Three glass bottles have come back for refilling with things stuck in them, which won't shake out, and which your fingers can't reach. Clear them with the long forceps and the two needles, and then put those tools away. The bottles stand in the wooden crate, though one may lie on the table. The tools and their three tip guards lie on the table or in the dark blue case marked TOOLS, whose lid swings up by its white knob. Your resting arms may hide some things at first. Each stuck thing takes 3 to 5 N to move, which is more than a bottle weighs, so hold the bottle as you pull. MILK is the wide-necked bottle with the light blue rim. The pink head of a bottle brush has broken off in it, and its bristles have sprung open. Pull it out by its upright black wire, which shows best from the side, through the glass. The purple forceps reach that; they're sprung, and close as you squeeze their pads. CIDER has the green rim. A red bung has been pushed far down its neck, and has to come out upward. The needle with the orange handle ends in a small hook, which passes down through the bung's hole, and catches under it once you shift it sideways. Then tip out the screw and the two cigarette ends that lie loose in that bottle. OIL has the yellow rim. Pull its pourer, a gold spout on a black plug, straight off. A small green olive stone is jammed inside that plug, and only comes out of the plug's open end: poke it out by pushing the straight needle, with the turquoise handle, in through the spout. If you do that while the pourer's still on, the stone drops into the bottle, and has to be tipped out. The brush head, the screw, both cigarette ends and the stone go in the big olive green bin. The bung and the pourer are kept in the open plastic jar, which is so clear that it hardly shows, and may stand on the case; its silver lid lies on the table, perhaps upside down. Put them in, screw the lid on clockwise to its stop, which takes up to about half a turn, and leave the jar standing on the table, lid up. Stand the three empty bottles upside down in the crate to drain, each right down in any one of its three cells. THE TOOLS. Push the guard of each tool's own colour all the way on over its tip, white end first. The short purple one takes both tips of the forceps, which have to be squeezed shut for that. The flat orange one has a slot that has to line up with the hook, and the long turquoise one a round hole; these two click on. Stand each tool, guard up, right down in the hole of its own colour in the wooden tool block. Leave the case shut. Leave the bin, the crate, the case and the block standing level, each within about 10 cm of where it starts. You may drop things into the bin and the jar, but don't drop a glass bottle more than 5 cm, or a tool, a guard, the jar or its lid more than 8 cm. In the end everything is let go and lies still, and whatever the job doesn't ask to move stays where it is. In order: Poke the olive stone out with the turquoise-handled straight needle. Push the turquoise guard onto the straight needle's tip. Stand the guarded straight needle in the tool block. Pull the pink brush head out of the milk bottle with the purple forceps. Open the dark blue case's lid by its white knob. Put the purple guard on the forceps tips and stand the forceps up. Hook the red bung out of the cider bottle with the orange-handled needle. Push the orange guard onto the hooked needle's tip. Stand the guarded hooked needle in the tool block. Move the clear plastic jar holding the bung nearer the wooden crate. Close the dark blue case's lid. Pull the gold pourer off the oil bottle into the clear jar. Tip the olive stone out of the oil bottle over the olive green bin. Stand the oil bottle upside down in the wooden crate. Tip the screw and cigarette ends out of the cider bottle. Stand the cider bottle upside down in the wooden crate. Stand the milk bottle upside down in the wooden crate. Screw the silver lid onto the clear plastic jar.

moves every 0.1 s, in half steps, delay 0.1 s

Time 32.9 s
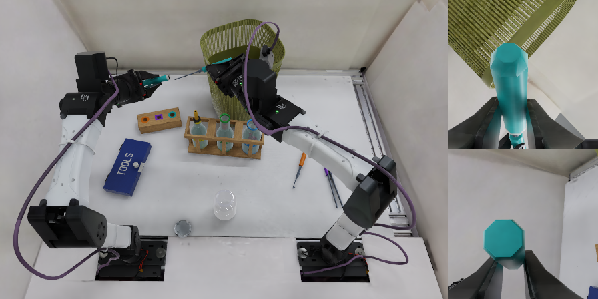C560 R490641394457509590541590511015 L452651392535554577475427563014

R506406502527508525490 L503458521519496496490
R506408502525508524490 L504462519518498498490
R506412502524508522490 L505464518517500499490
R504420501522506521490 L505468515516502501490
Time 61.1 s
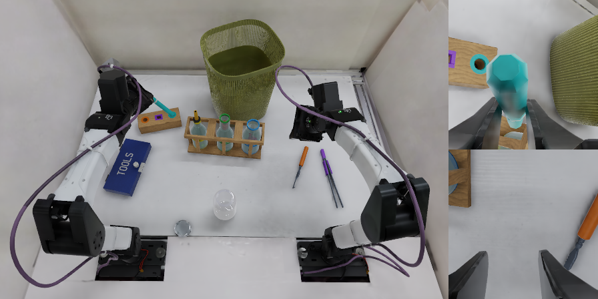C560 R561703377482586548597523497034 L439676398500544590585453523014

R609580461466476471500 L491518503511508564490
R604576461468476472500 L491516503512506563490
R598568463469478475500 L490510505511506557490
R595564464470480476500 L491508503510506554490
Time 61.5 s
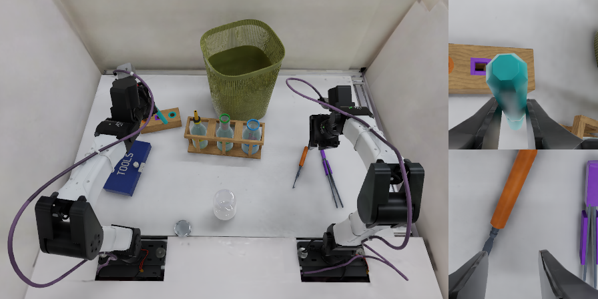C560 R577715374490593534599510503034 L438682397494541591596477517014

R581552467474484478500 L492504505510504547490
R570542469477486480500 L494500506509504542490
R545524475483488486500 L497494505509502530490
R526512479488492492500 L496488507507500522490
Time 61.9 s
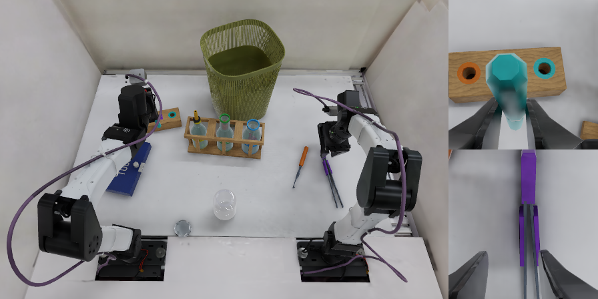C560 R588723372496597524600501509034 L438685397490539592599495513014

R512502482492496495500 L498486506506498513490
R505498484494500498500 L499488504505498508490
R505498484494502498500 L502490504504498505490
R504498483494502498500 L502490504504500505490
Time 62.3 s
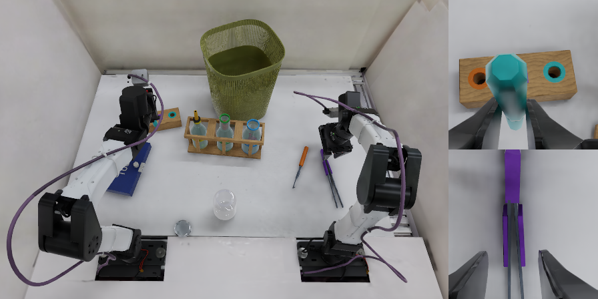C560 R589723371497597523599500512034 L437684397488537592599498514014

R504498486 L502490504
R502498489 L502492504
R502498494 L501496503
R501496498
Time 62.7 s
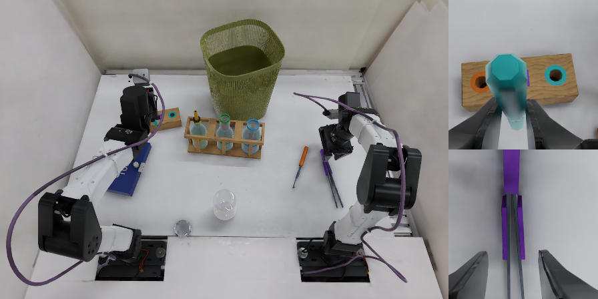C560 R589723369498598520599500511034 L437683398487536593599500513014

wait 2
R501496503
R501496503
R501496503
R499496504
R498496503
R498498503
R498498503
R499496502
R499498502
R499498502
R499498502
hold
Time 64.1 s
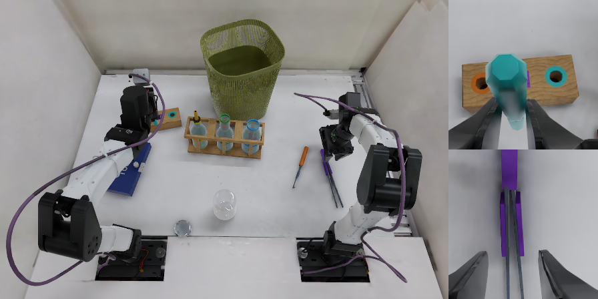C560 R590723369498598520599499511034 L437683398487535593599500513014

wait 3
L508496517
L517494533
L527494553
L537500564498500499490
L539504568
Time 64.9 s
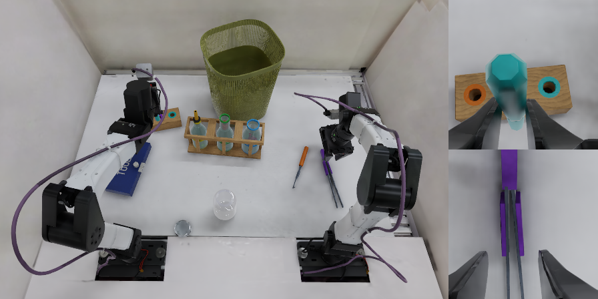C560 R589723369498598520599499511034 L441683404489536593599501512014

L536506569
L523504546
L518508538
L514508533501494498490
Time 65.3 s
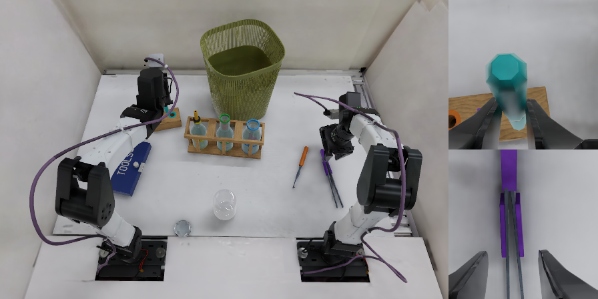C560 R590723369498598521599499511034 L446685414489537592599501511014

L513504532501494498490
L509514523
L502522508
L499524502
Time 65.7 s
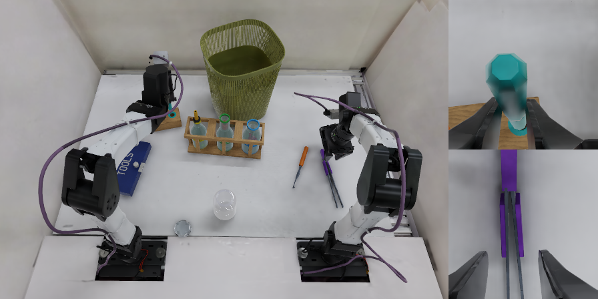C560 R590723369498598521599499511034 L448686417489537592599501512014

L498528499
L498540496
L497550493
L497556491494496501490
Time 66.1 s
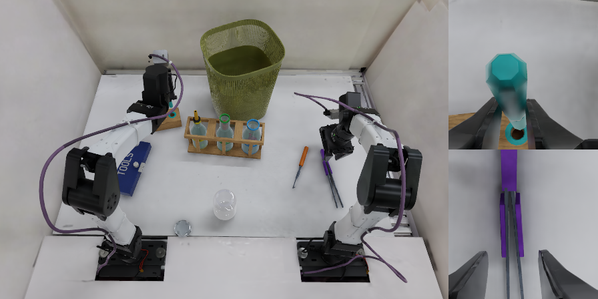C560 R590723369498598521599499511034 L448686418489534593599500512014

L497552491494496501490
L497546491496496499490
L497538493
L498534492
